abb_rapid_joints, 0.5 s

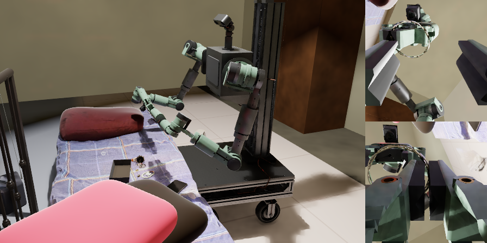R joints 118 -90 -79 -84 86 94 48, 460 -30 284, -13 97 -18, -44 -22 -87, 3. L joints 74 98 -87 -109 -76 65 -66, 474 50 323, 14 -99 0, 49 7 87, 50. Torso joints 293. Base. Camera 667 1674 858, -20 -92 -34, -98 22 0
T_ROB_R: MoveAbsJ [118.2,-90.4,-79.2,-84.5,86.0,94.3,48.4], vmax, fine, tool0;
T_ROB_R: g_MoveTo 3.2;
T_ROB_L: MoveAbsJ [73.6,98.3,-86.5,-109.2,-76.4,65.3,-66.4], vmax, fine, tool0;
T_ROB_L: g_MoveTo 49.7;
Set_torso [292.8];
Set_base [0.0,0.0,0.0];

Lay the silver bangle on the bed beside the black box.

T_ROB_R: MoveAbsJ [118.3,-90.3,-79.2,-84.5,86.0,94.3,48.4], vmax, fine, tool0;
T_ROB_R: g_MoveTo 0.0;
T_ROB_L: MoveAbsJ [71.2,98.0,-83.0,-107.4,-71.2,70.6,-60.9], vmax, fine, tool0;
T_ROB_L: g_MoveTo 50.3;
Set_base [-0.1,0.0,0.0];
